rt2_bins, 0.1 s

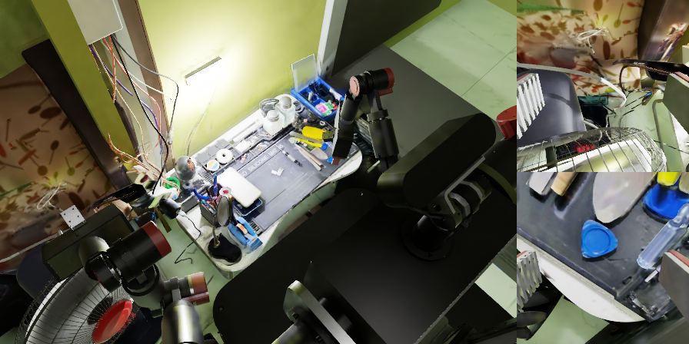R 374 -325 47, 1 0 -100, 66 -75 0, 70. L 458 380 346, 74 3 -67, 2 -100 -3, 70. Camera -14 318 1073, 40 -34 -85, -64 -77 0

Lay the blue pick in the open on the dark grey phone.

0 129 129 127 128 128 129 0 128 128 128 128 128 128 0
